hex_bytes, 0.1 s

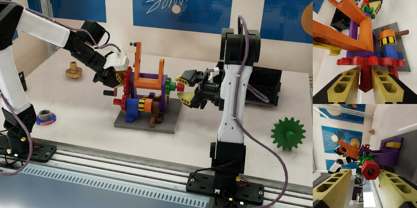R 75 631 1140, -90 7 44, 13 99 10, 55. L -112 635 1190, 72 68 15, -18 39 -90, 22. Camera 756, 0 52 85, 100 0 0

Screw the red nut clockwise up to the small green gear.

7FC8007FD800800800661800800800800800800FFF
